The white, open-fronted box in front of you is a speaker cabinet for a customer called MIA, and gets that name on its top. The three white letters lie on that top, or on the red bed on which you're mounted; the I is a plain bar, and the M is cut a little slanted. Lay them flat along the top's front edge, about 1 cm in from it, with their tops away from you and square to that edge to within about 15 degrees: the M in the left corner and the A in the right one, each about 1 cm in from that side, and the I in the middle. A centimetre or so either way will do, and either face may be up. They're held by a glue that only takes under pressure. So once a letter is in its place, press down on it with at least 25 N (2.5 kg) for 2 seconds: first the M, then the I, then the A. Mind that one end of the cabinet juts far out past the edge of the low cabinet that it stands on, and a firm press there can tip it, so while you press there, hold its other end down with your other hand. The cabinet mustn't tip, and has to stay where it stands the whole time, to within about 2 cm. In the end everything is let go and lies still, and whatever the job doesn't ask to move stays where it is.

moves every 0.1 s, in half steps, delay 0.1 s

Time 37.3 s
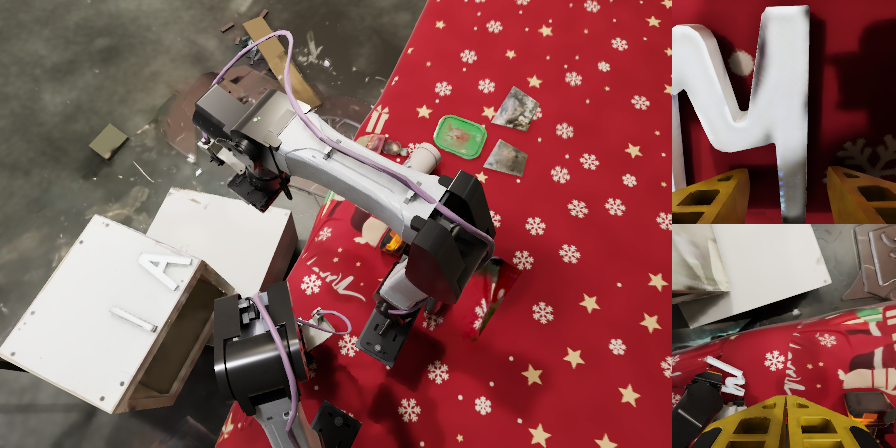C569 R471667329481597513557500582000 L480751268500600501564501423040

L500496500
L500494500
L498492501
L499490503
L498488501
L499488503
R488502496 L498488501500500500461
R475504495497502499500 L500488500500500500461
R458508494497506499500 L500488500500500500483
R442504495497510502500 L499488503503500501490
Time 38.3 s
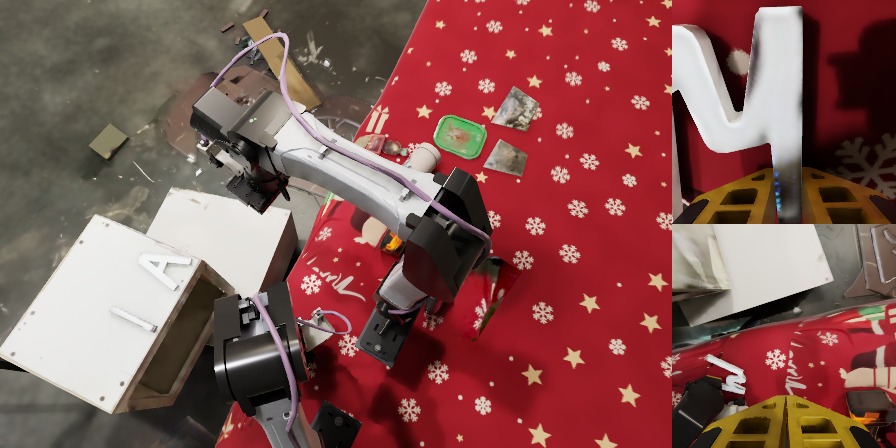C569 R470669329483598512557500582000 L480751268500600500564500423011

R432498494499512506500 L499488503503500501490
R430494495501514509500 L499492503503500501490
R428494497501514509500 L501486497500498500490
R430496498501514509500 L500482493497496499490
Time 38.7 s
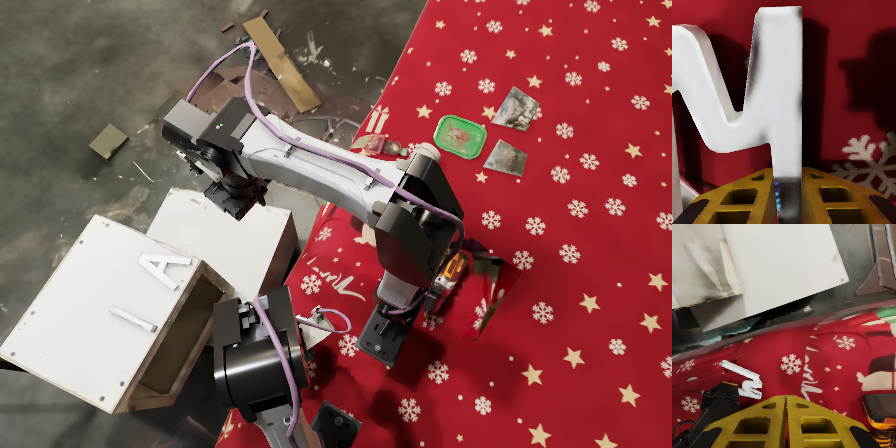C569 R463672327484598509559502580000 L479749269499600503564502423011

R428496499500514507500 L498460494497490499490
R430498498500516507500 L498446497499486498490
R428498497500514507500 L495424492497474499490
R430498495502514506500 L491412487496464498490
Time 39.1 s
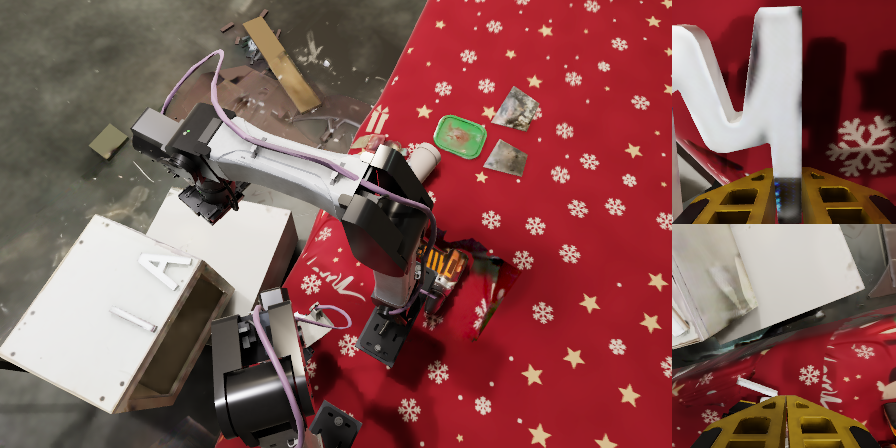C569 R451674325484598507564505577000 L479742270499600504566504425012

R430498495502514506500 L481398479492448495490
R431500497502514506500 L473388477491436494490
R433500496501516504500 L467382479491428494490
R434502498501516504500 L468382476490426492490
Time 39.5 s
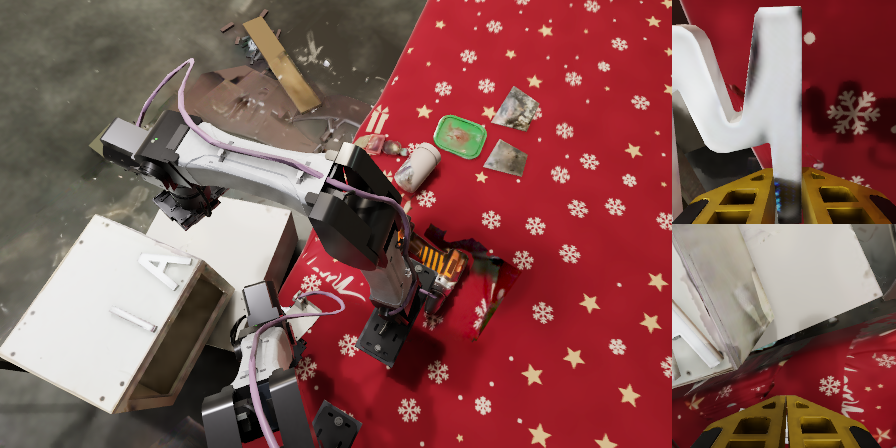C569 R441676323483598507568507573000 L475725271498600507582506444012

R435502495499514503500 L467384471487424492490
R438504493499514503500 L464386471487424492490
R441504493498514501500 L454390470489424490490
R441506491498514501500 L445394471490424492490
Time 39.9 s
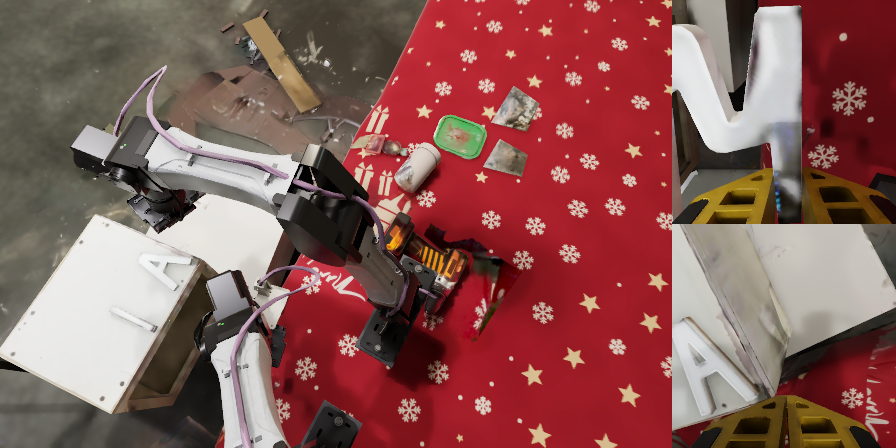C569 R430677322482598506571509569000 L467706270497600506597504478012

R441506491498514501500 L429406472493424493490
R443508489498514501500 L421414475494426494490
R445510488497514499500 L406432477496426493490
R445512488497512499500 L399450480495428492490
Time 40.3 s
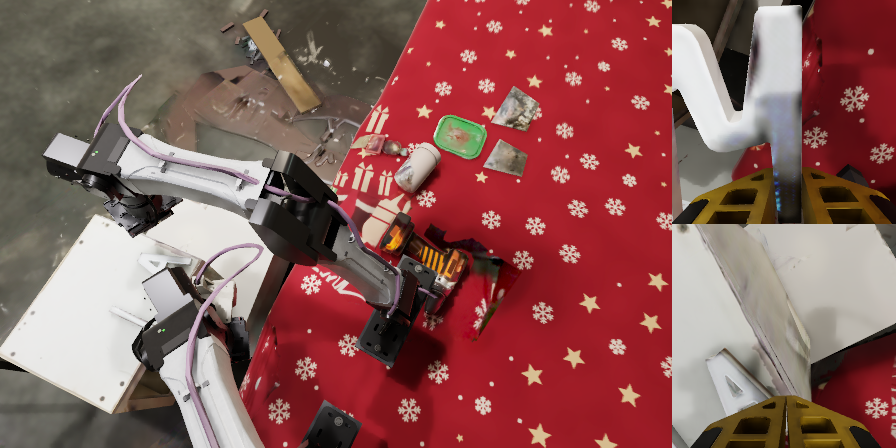C569 R420680321481598506575511565000 L454689268496600505599503517012

R447516489497512499500 L388472482495428492490
R451520487496512498500 L385484484496428493490
R455524486494512499500 L380496488499428496490
R457526485494512499500 L375506488501428497490
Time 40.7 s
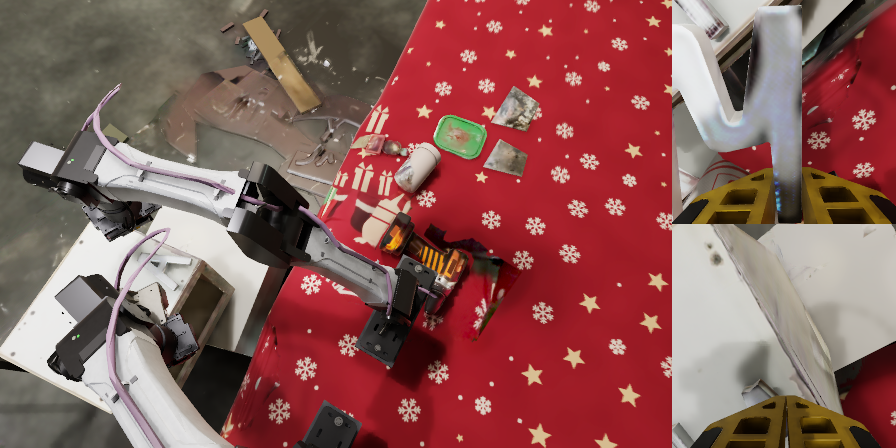C569 R410683320480598505578513561000 L436684265498600502585501553012

R470532486496512498500 L382514491502432499490
R475536488496510498500 L389520494502436499490
R483534489496508498500 L411532496500444500490
R480530491498508501500 L428540497500450500490
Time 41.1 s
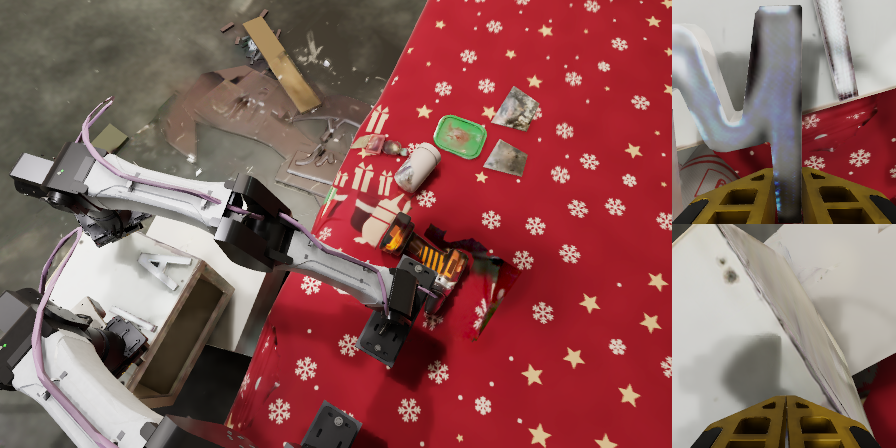C569 R405688319481598504581513557000 L418685263498600501563500578012

R481520493499506503500 L447542499500460500490
R478514493499504506500 L449536502502466503490
R481514493 L453526505502474506490
R484514494 L457520504503480508490
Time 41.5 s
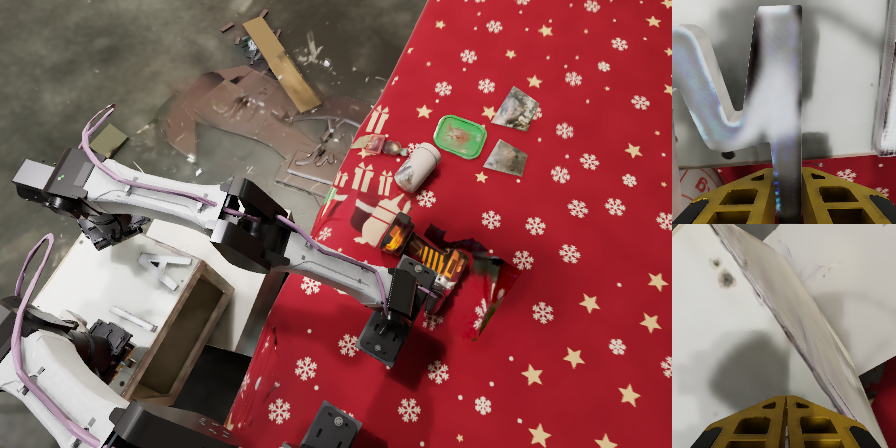C569 R404691318481598504583514555000 L412691262500600500547500589012

R487514494 L466514506503488508490
R490510495 L470510505502492506490
R491510494 L474510505501494504490
R492510495 L476510504
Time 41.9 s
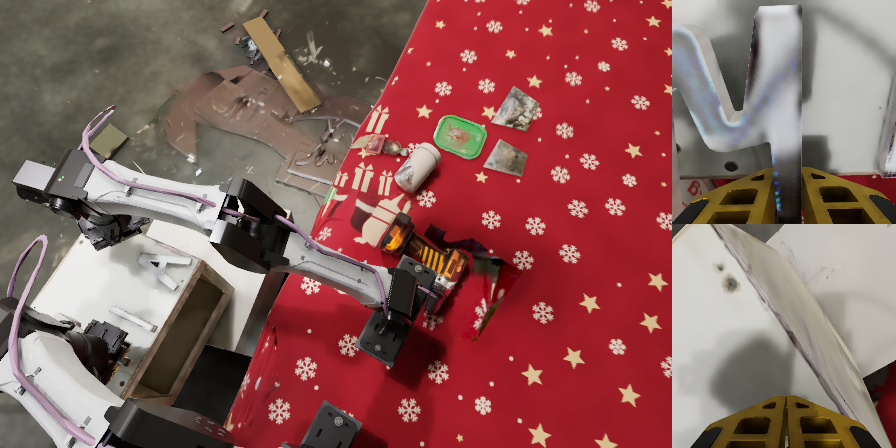C569 R403692318481598504583514554000 L410692262499600501542500591012

R492508495 L478510503
R494508494 L478510503
R495506496 L481508500
L487506502
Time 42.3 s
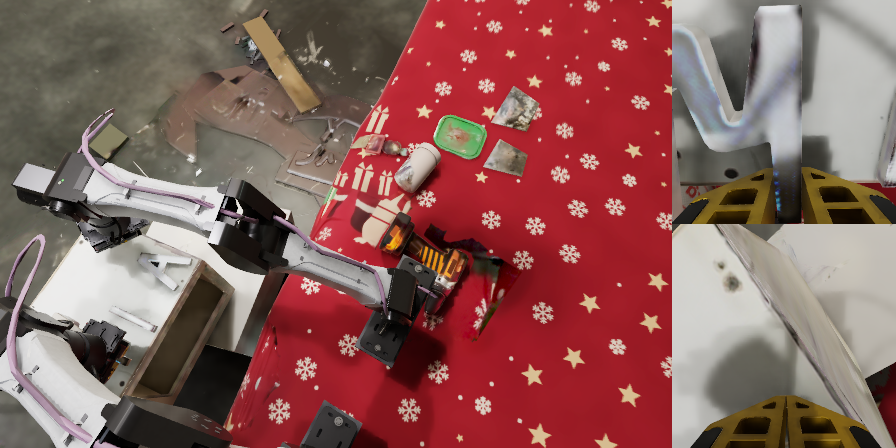C569 R403693318481598503583514554000 L409692262499600501541500591012

R497494502 L491500501
R497492502 L496498501
R498492504
R499494503
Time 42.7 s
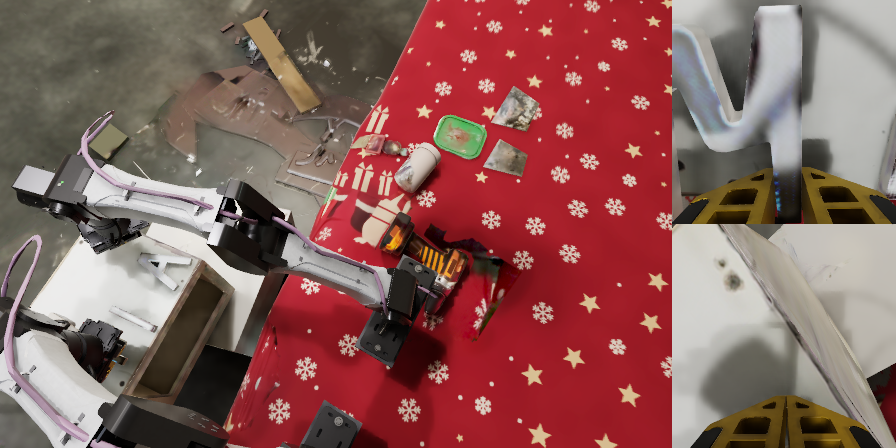C569 R402694317481598503583514554000 L407693263498600501540500592012

R499496503
R499496503
R499496503
hold
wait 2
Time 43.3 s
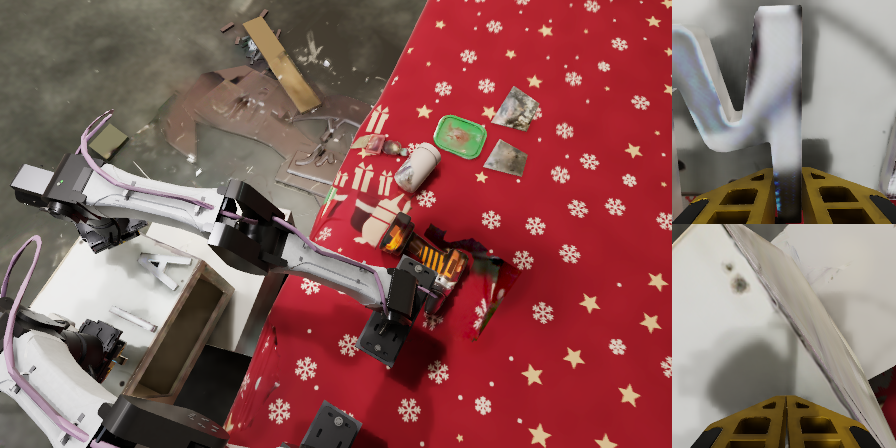C569 R402693318480598504583515554000 L407693263498600501540500592012

hold
R503512501499500496500
R502522499
R504528499500500493500
R509534499499500491500
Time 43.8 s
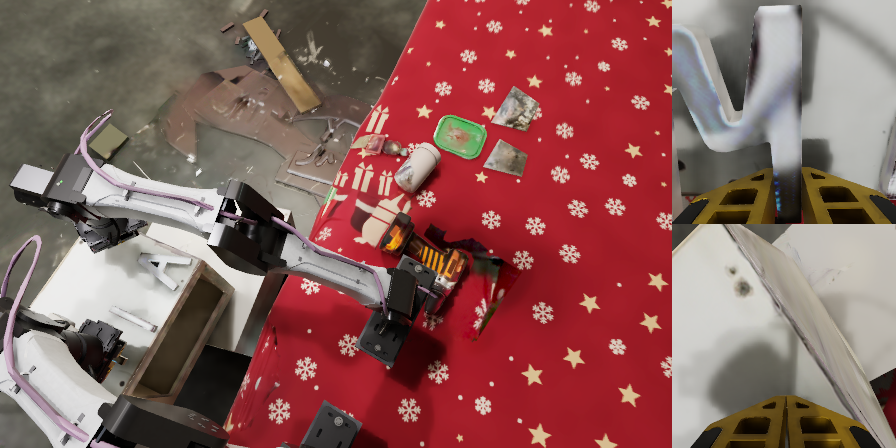C569 R401693318479598504583515554000 L407693263498600501540500592012

R507536500499502491500 L502510499499502498490
R507538500498502489500 L503518498498502497490
R507540500498500489500 L505528497497500492490
R507536500499500491500 L508534495495500489490
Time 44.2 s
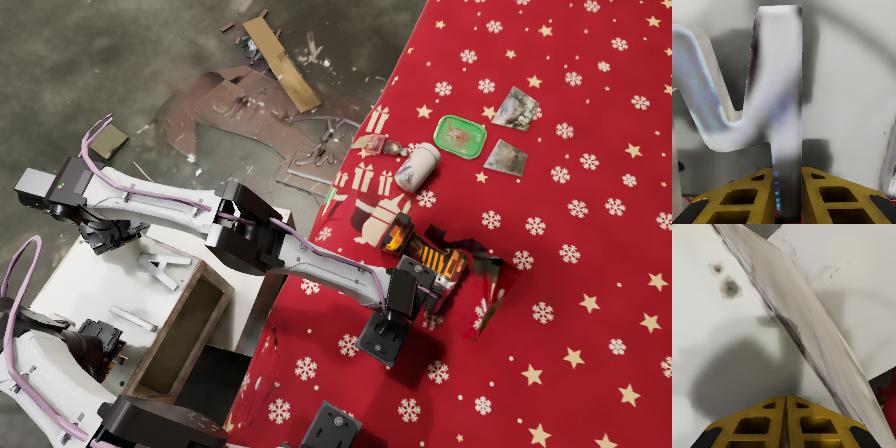C569 R401697318482598503583514554000 L407693263498600501540500592012

R509544499498500489500 L508528495496500491490
R511560498498500487500 L507516496
R511578498496500483500 L506506498499502498518
R511596498495500482500 L504504499499502498518
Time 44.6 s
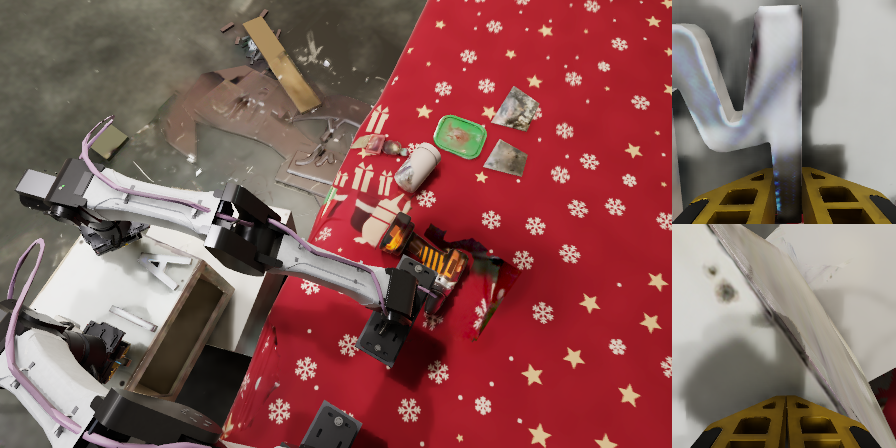C569 R401697318482598503583513554000 L407697262501600499539500592013

R511610498496500479500 L504480499503502505515
R511620498496500479500 L503460501507502510500
R511628498495500477500 L503444501507502514500
R511628498496500479500 L501442502507502514500
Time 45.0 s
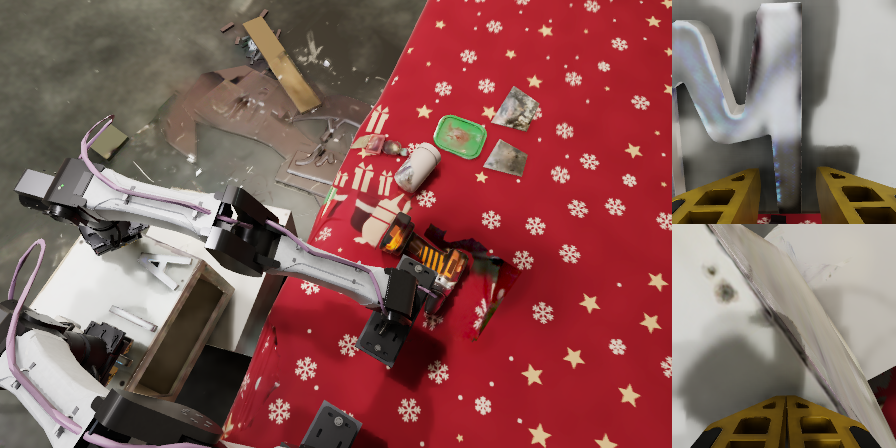C569 R401697318483599503583513554000 L408696262500600500539500592028

R511628498496500479500 L501454502506502513500
R511628498496500479500 L504474499504502507500
R511628498496500479500 L506496498500502500472
R511628498496500479500 L506506498498502497472
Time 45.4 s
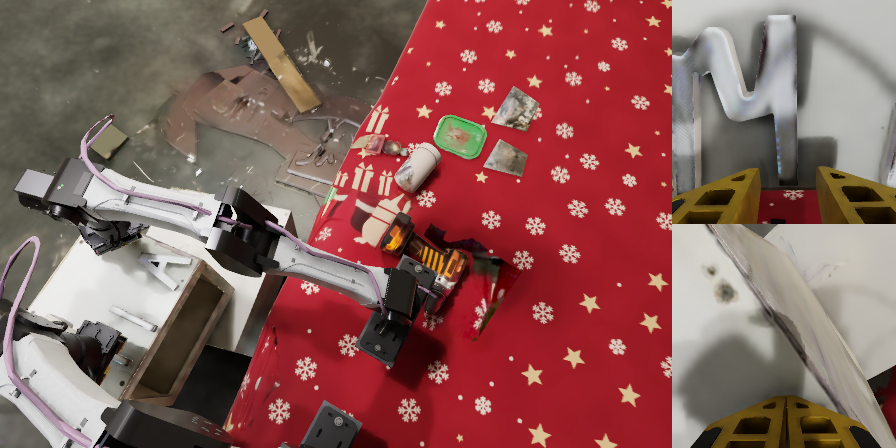C569 R401697318483599503583513554000 L407691262496600502539500592028

R511628498496500479500 L504504499499502498490
R511628498496500479500 L504512499498502497500
R511628498496500479500 L504518499497502495500
R511628498496500479500 L504524499497502492500
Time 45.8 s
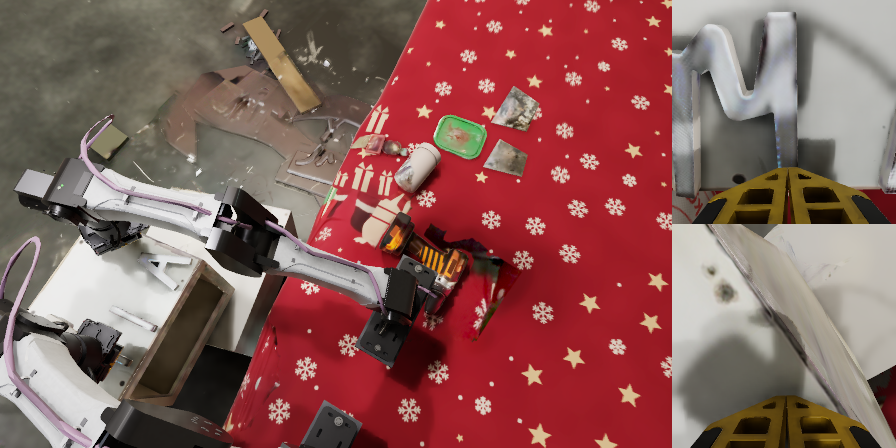C569 R401697318483599503583512554000 L407692262496600502539500592000

R511628498496500479500 L504526499497502492500
R511628498496500479500 L503524501496502493500
R511628498496500479500 L503520501497502495500
R511628498496500479500 L503516501
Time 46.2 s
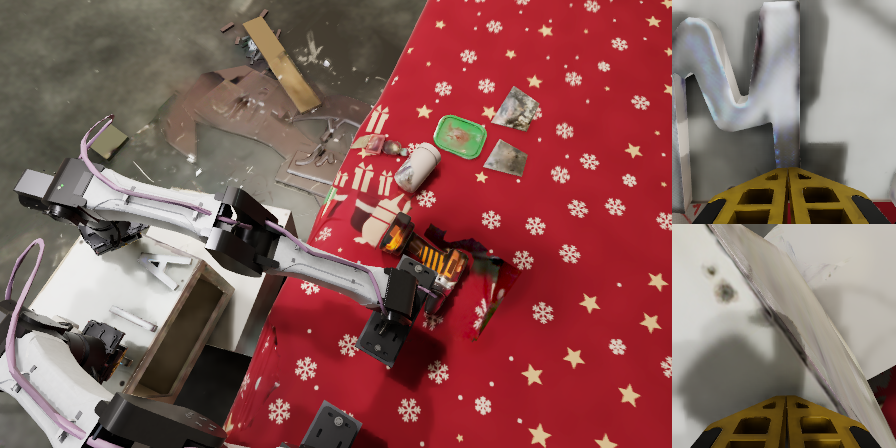C569 R401697318483599503583512554000 L408695262499600500540500592000

R511628498496500479500 L501512502
R511628498496500479500 L501512502
R511628498496500479500 L503512501
R511628498496500479500 L503512501
R511628498496500479500 L503512501
R511628498496500479500 L503512501
R511628498496500479500 L503512501
R511628498496500479500 L503510501
R511628498496500479500 L503526501
R511628498496500479500 L503544501
R511628498496500479500 L503558501
R511628498496500479500 L503572501
R511628498496500479500 L503582501
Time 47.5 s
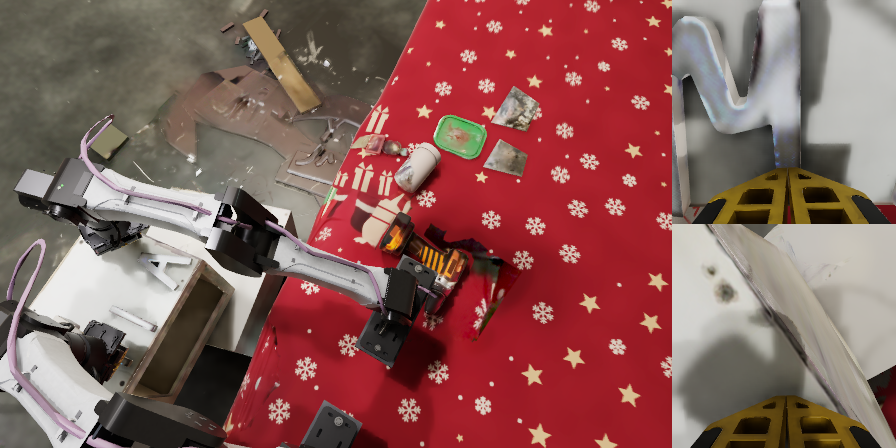C569 R401697318483599503583513554000 L408696262499600500540500592000

R511628498496500479500 L503592501497500492500
R511628498496500479500 L503602501497500492500
R511628498496500479500 L503608501496500491500
R511628498496500479500 L499614503497500492500
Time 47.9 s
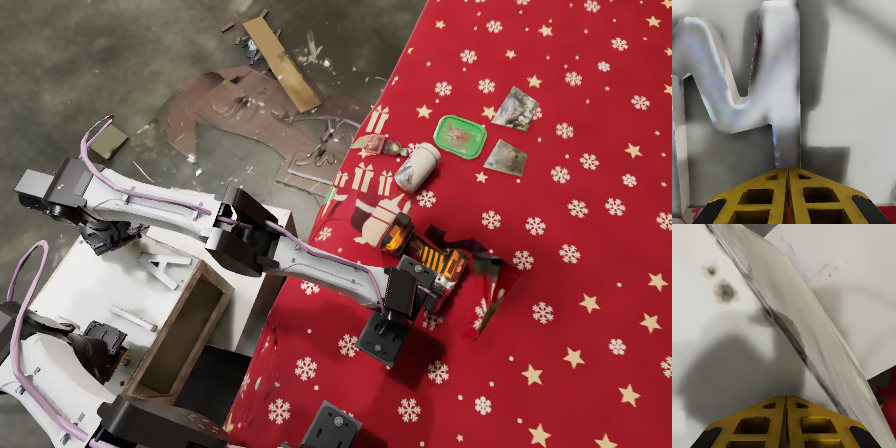C569 R401697318483599503583513554000 L408696262497600501540500592000

R511628498496500479500 L499610503497500492500
R511628498496500479500 L499608503497500492500
R512628500496500479500 L499608503497500492500
R511628498496500479500 L499608503497500492500
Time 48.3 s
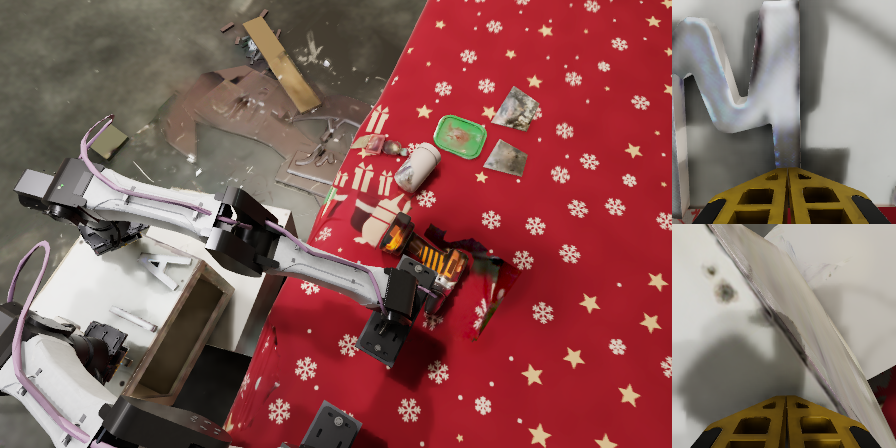C569 R401697318483599503583513554000 L408696262497600502540500592000

R511628498496500479500 L499608503497500492500
R511628498496500479500 L499608503497500492500
R512628500496500479500 L499608503497500492500
R512628500496500479500 L499610503497500492500
R511628498496500479500 L499610503496500491500
R511628498496500479500 L499610503496500491500
